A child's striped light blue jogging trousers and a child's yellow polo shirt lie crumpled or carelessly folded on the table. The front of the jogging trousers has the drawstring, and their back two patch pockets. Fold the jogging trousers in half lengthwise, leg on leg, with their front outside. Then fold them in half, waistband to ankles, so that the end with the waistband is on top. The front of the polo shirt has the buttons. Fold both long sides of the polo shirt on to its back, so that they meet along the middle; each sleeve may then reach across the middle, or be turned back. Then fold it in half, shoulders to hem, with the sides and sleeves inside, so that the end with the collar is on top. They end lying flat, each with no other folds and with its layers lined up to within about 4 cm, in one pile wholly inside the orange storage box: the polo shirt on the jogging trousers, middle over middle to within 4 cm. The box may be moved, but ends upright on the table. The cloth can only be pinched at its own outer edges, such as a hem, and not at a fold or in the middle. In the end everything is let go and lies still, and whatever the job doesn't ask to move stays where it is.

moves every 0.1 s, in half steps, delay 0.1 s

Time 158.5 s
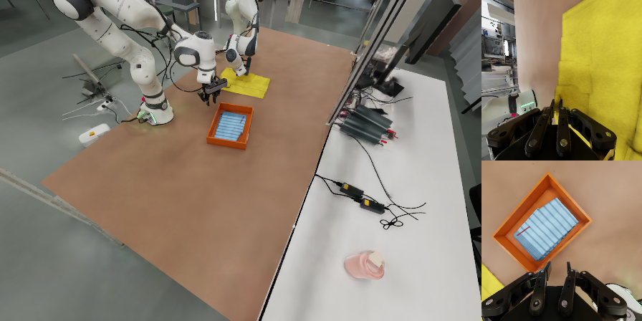C555 R461684472501600499421500438039e354563470 L507707608521567571483574435012e515592651

L483458485
L485464493
L487466499
L488466501
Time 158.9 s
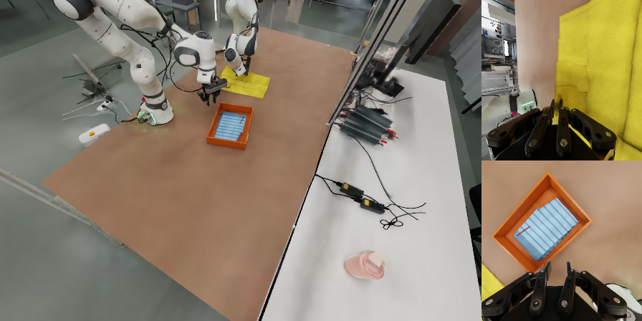C555 R461684472501600499421500438039e354563470 L506705605521568571483574435012e514593650

L487466502
L486468500
L487474502
L490480502
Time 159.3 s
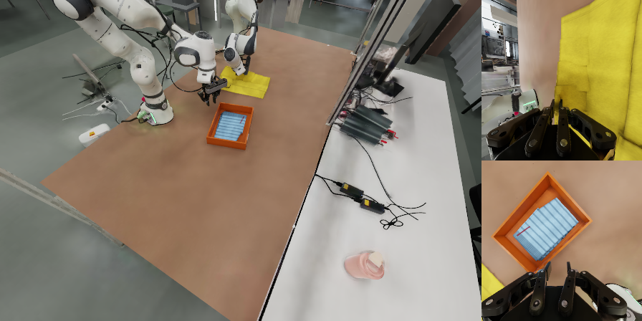C555 R461684472501600499421500438039e354563470 L505703605522567571483575436012e514593650

L496488505
L499492506
L500496507
L498498508
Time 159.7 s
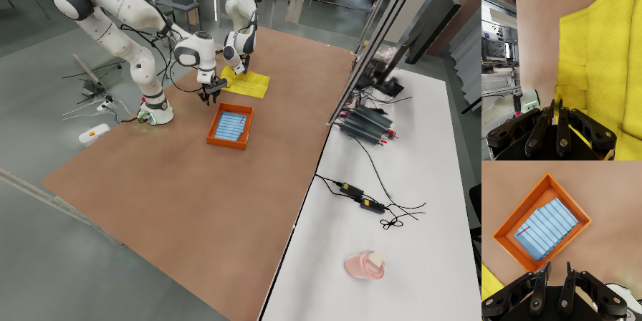C555 R461684472501600499421500438039e354563470 L505701604522567571481574436012e513593650

L498500508
L500502510
L500502507
L501502504
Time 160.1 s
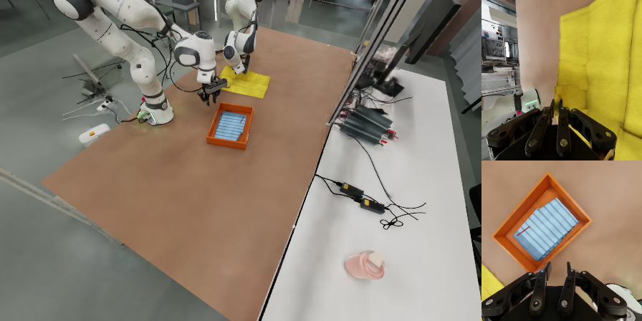C555 R461684472501600499421500438039e354563470 L504701605521567571481574436012e514592651

hold
hold
hold
L499504496
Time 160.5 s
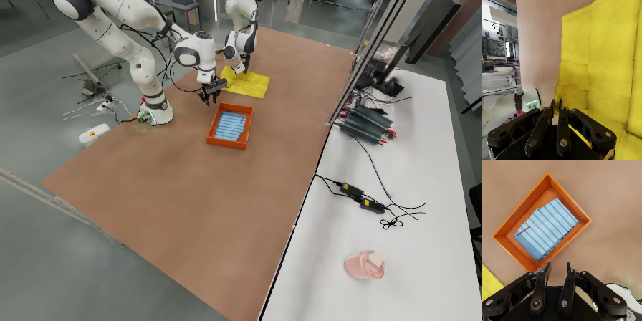C555 R461684472501600499421500438039e354563470 L504701606521566572481575436012e514592651

L498504497
hold
hold
hold
hold
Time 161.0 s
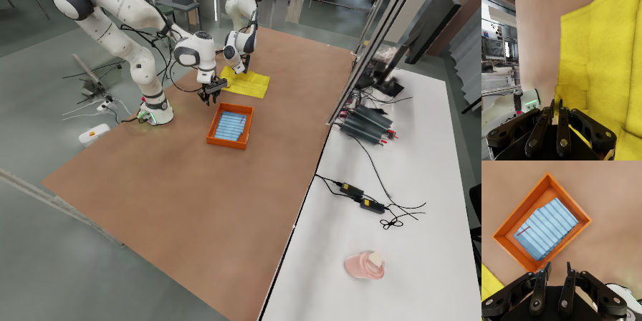C555 R461684472501600499421500438039e354563470 L504701605521567571481574436012e514592651

hold
L498498490
L495498482
L492498471
L489496464
L488498458
L486504456
L486510456
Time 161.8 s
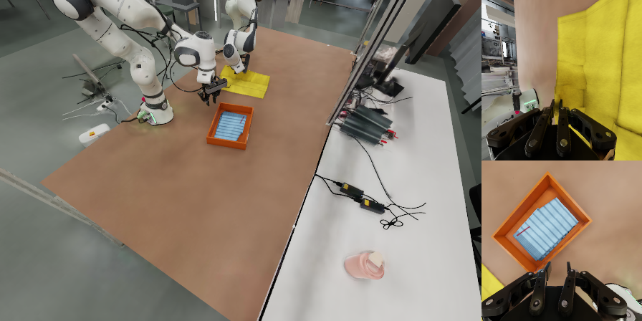C555 R461684472501600499421500438039e354563470 L503700602521569569481573434012e513592650

L486516456507498500490
L488522455507498500490
L489526452507498500490
L489532449507500500490
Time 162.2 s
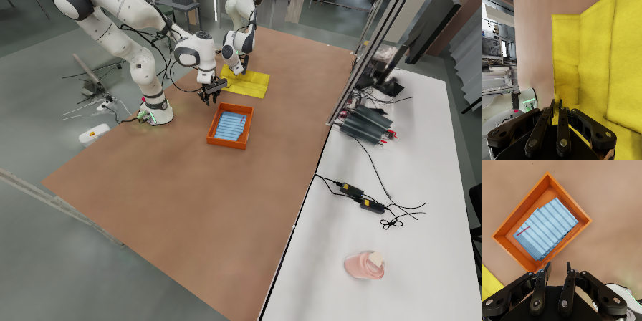C555 R461684472501600499421500438039e354563470 L502700597521569569481572433012e511596648

L487538446507500500490
L490542446507500500490
L492546450506500498490
L498538462506500498528
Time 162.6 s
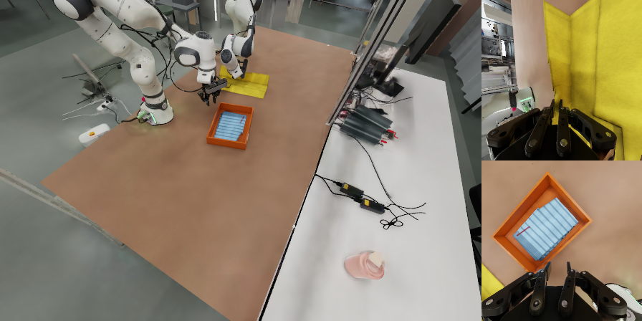C555 R461684472501600499421500438039e354563470 L499704591520569570481572434012e509603644

L502528474505502497528
L507516483507502495528
L511508488507502495518
L512506489505502497505
